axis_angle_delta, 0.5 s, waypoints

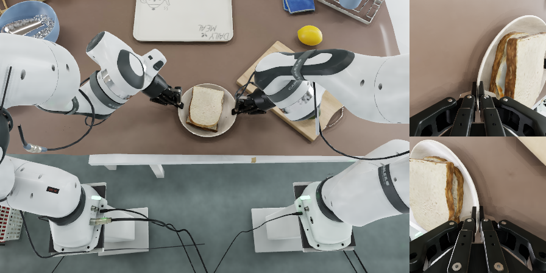R 281 -117 26, 3 58 -81, -6 -81 -58, 6. L 305 70 25, -10 -56 -82, -14 -81 57, 5. Camera -140 7 901, 36 -2 -93, -1 -100 2

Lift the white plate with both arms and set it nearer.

right position: 0.8 -0.1 -1.2; rotation: -0.83 -0.06 -0.56 1.8; gripper: 0.0
left position: 0.9 0.0 -1.2; rotation: 0.80 -0.53 0.28 0.8; gripper: 0.0
